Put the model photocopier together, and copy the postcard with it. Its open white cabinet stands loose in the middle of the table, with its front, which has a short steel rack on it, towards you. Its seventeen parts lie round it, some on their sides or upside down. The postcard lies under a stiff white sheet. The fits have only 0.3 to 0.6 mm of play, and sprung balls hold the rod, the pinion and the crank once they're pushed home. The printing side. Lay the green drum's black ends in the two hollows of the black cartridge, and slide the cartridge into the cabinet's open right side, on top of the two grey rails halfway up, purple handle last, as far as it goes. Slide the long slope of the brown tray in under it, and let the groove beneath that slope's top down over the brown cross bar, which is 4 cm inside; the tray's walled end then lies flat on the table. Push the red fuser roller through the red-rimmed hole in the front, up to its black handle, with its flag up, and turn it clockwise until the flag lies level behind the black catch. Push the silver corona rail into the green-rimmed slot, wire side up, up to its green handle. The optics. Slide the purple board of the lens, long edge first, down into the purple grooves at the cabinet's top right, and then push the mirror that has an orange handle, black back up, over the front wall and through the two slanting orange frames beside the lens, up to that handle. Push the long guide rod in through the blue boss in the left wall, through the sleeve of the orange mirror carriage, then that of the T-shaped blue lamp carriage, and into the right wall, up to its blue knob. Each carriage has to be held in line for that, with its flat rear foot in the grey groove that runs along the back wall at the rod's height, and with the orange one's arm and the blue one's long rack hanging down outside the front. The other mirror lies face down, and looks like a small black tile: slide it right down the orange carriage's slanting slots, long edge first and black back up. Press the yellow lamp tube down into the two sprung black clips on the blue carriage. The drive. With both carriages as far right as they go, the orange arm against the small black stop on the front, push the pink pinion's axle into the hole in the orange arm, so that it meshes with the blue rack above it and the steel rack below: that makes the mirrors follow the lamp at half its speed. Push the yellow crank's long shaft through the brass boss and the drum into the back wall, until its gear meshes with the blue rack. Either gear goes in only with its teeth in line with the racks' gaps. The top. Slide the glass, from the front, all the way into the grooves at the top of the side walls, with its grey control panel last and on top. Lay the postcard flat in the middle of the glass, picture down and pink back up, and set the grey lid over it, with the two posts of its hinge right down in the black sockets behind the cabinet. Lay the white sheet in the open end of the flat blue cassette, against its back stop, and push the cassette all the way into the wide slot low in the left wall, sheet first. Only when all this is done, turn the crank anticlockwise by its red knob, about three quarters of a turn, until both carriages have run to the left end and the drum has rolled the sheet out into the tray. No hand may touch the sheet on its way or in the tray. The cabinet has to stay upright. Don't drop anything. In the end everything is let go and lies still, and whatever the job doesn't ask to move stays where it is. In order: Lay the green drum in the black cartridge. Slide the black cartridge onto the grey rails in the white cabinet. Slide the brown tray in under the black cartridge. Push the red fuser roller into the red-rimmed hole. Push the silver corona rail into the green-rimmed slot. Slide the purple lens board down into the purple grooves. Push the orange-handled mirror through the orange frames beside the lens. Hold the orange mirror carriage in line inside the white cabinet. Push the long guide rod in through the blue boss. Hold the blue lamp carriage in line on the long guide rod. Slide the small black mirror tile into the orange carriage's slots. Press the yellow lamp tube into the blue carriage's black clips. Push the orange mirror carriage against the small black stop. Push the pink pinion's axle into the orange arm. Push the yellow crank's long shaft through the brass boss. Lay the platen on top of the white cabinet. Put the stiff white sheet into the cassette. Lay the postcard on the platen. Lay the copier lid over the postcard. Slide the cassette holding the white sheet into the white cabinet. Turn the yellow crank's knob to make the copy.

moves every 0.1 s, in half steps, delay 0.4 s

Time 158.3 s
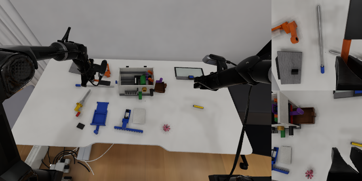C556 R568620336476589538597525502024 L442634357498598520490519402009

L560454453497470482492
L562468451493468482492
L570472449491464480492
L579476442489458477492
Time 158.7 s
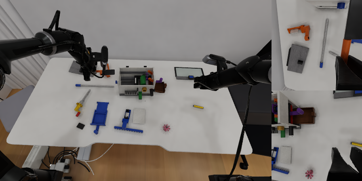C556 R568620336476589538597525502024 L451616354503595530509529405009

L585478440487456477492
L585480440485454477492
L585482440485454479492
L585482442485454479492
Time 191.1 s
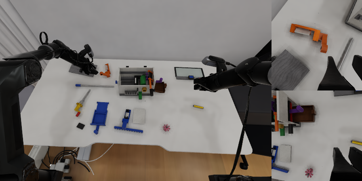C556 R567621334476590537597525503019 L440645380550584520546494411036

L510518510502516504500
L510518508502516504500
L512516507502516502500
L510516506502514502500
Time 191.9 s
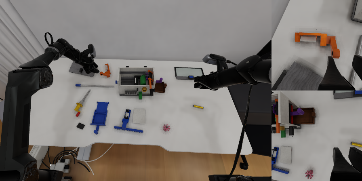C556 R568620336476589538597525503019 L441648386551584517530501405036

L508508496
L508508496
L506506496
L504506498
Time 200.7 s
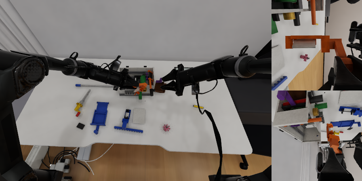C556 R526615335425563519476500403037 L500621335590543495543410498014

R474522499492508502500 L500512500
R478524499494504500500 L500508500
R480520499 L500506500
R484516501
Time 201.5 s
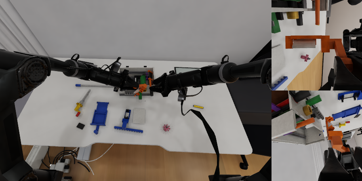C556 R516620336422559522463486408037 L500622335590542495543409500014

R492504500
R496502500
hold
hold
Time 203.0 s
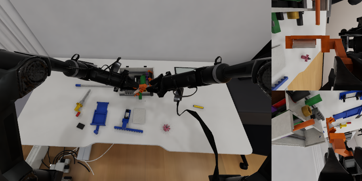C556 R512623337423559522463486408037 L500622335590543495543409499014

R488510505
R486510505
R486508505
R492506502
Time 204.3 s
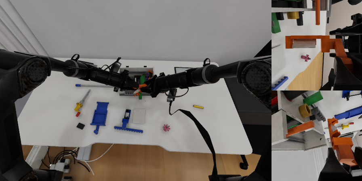C556 R507626339423560522462485409022 L500622335590543495543409499014

R500500500500500500481
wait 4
L500500500500500500515
L500500500500500500515
L500500500500500500512
hold
hold
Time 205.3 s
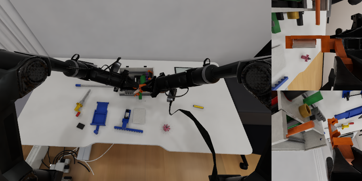C556 R507626339423560522462485409020 L500623335590543495543410499015

hold
hold
hold
hold
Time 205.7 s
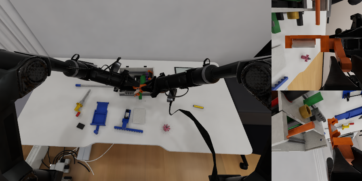C556 R507627339423560522462485409020 L500622335590542495543409499028

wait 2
R508488498508496496490 L472488501
R516476497516494489490 L444476503500500502500
R518476497518494489490 L442474501
R512484495519492485490 L430474503502498508500
R508492498523490481490 L416484504505494516500
R504494500523490481490 L414490504505492520500
R498494498525488479490 L410496506507490528500
R496494498527486477490 L408502508508486534500
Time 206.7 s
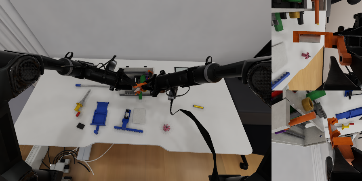C556 R507623339425561525465494407020 L494619335590543495543410499028

R498494498525488479490 L422504508508488532500
R498494498525488479490 L420506508508486534500
R498492500527486477490 L414508508508486536500
R500494500523488479490 L422506508507488530500
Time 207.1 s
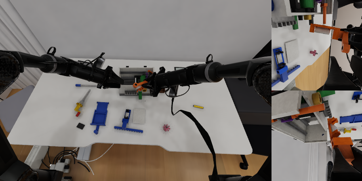C556 R507621340429564529469509405020 L481618336585552500552415498028

R500494502525488479490 L418506508510486532500
R498492504529486477490 L412506508510484536500
R500492504525488479490 L422506508508486532500
R498492504525488477490 L416506510510486534500
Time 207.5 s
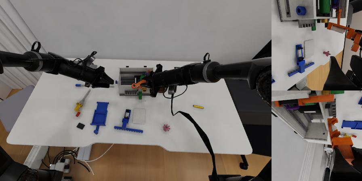C556 R505620340434567533479526406020 L467619337573568508568427498028

R498492506527488477490 L410506508510484536500
R498492506525488479490 L420504508510486532500
R498490508527488477490 L414504510510484532500
R496488510529488475490 L408504510510484536500
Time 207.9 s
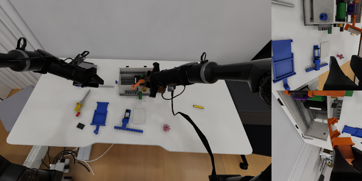C556 R504619340438569537489539409020 L456620337560578515579439500028

R498488510527488479490 L418502510510486532500
R497486512529486475490 L444500509507488522500
R495486514533484472490 L468498508504492510500
R493484516535484468490 L482496507504496504500
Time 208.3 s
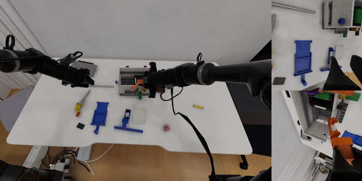C556 R503619340443571541500550413020 L445620337547586521587452502028

R493486516538482464490 L486496507504496504500
R493486518536484464490 L488496505
R493488518536482462490 L488496505
R495494518534482462490 L490496504
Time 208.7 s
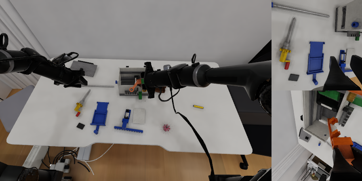C556 R501619341448572546517562423020 L438621338537589525592460504028

R495498516534482460490 L492496504
R495504516532482458490 L496498502
R495506516532482456490
R495506518530484459490
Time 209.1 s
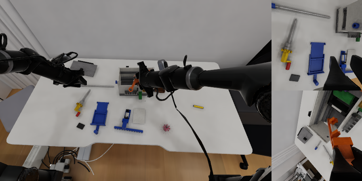C556 R498617342456572554536569438020 L437621338536589526592461505028

R495508518528486459490
R495510518528486457490
R495510516528486457490
R497512516528486457490
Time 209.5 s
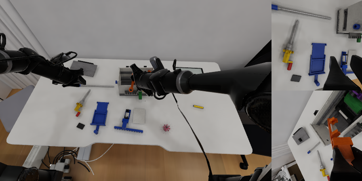C556 R496618343463571560555569453020 L437620338536590527592462505028

R497512516528486457490
R495510516528486455490
R495510518528486453490
R495510518528486453490
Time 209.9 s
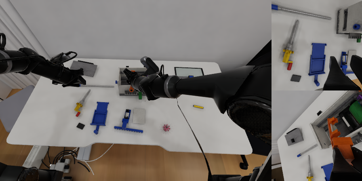C556 R494622345473569567575559469020 L437620338536590527592462505028

R495512518528488453490
R495514516528488453490
R495512516528488453490
R495510516528488453490
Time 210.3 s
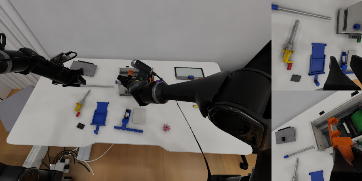C556 R492625346481566572588545482020 L437620338536590527592462505028

R493510518528490453490
R495518518526492457490
R497522518522494463490
R499518516519496471490
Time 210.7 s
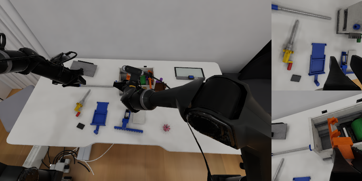C556 R490629347491561578597524493020 L437620338536590527592462505028

R503514516513498481490
R503508514512498489490
R503504514510500494490
R505502514508500496490
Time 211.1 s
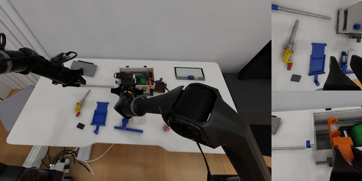C556 R489636349499554584600502500020 L437620338536590527592462505028

R505500514508502498490
R507502514508502498490
R507502516508502498490
R507496516508502498490
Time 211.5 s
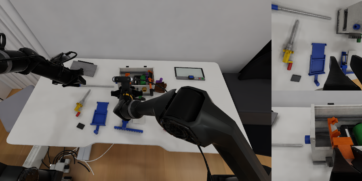C556 R488639349500553585600498502020 L437620338536590527592462505028

R507490514508502498490
R507486514508502498490
R509486512508502498490
R509486512508502498490
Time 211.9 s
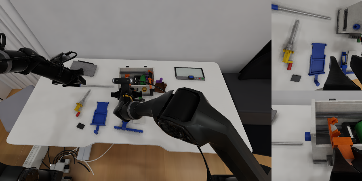C556 R488642349500554584600497502020 L437620338536590527592462505028

R509486512508502498490
R506488510508502498490
R506492508
R504496504
hold
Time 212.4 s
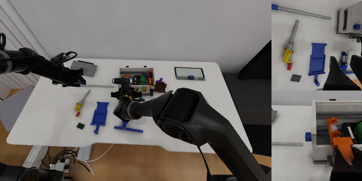C556 R488641350500553585600497502020 L437620338536590527592462505028

hold
hold
R502506504
R502510508
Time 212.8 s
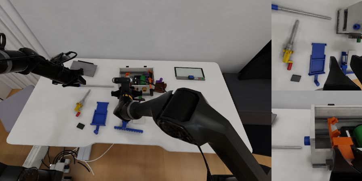C556 R488640351501550587600496501020 L437620338536590527592462505028

R502512510
R502512510
R500508506
R498504502
R496500500
R496500500
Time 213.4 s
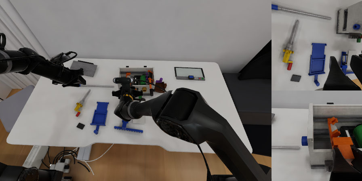C556 R489642352501550587600496501020 L437620338536590527592462505028

R496502500
R496502500
R496502498
hold
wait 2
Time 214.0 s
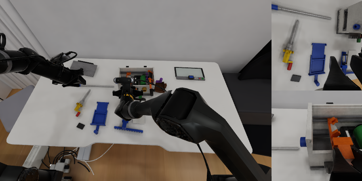C556 R490642352501549587600496501020 L437620338536590527592462505028

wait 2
R498500504
R498498510
R498500508
R502500506
R504500502
R504500502
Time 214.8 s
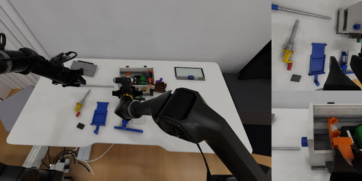C556 R489642353500550587600497501020 L437620338536590527592462505028

R504500502
R504500502
hold
hold
hold
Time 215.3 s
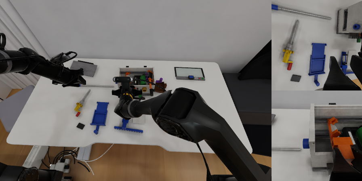C556 R488642353500550587600497502020 L437620338536590527592462505028

L486514511492486494508
L475530523484472491508
L465542530477462487500
L463550530473460483500
L463552530471460483500
L467552528471458481500
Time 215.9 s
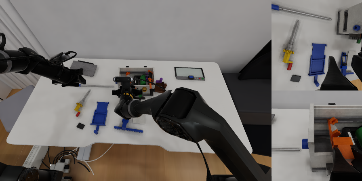C556 R489642354500550587600496502020 L436621340535590527592461509034

L469552527471458481500
L469552525471458481500
L469550525471458481500
L469550525471460481500
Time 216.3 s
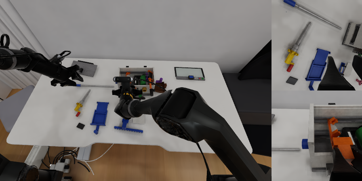C556 R489642354500550587600496502020 L429628346535590525584458534036

L469550523471460481500
L469552523469460481500
L467552522469460481500
L467552522469460481500
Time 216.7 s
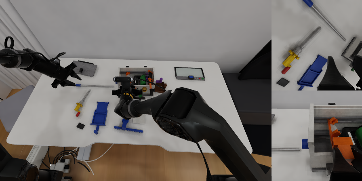C556 R489642354500550587600496502020 L423635351537590521569458559036

L469552521471460481500
L469552521471460481500
L471550519471462483500
L475544515475468485500
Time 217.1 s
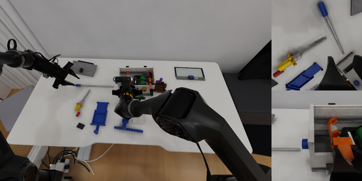C556 R489642354500550587600496502020 L417643357541590518549462579036

L480538509477474487500
L492526500483484489500
L494522498486488491500
L494522498488488491500
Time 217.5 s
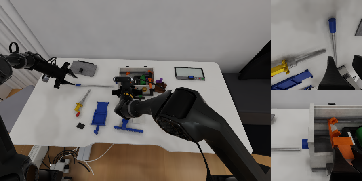C556 R489642354500550587600496502020 L411651363544588516524472593036

L494522498488488493500
L494522498488488493500
L494522498488490493500
L494522498488490493500
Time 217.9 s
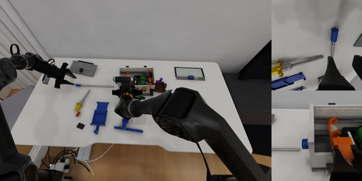C556 R489642354500550587600496502020 L409653365546588515515476596036

L496522494488492493500
L500516492490494494500
L502512490492498494500
L504510490494500496500
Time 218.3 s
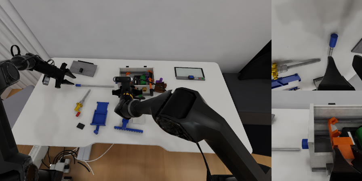C556 R489642354500550587600496502020 L407655367547587515507479598036

L503510488496502496500
L503510488496502496500
L503512488496502496500
L504510490
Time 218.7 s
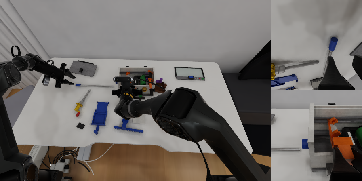C556 R489642354500550587600496502020 L406656367547587515503482598036

L504506492
L504502496
hold
hold
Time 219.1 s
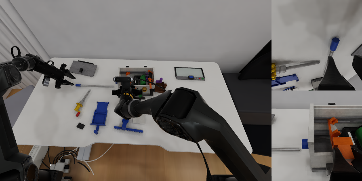C556 R489642354500550587600496501020 L406657367548587513503483598036

L508514504
L512526507
L514532509500502502500
L511526514
L511520518
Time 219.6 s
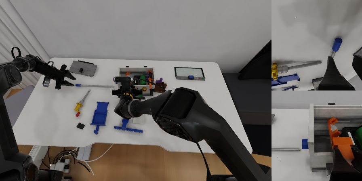C556 R489642354500550587600496501020 L407658366549586512504484599036

L509516518504500504500
L507516518
L507516516
L507516516
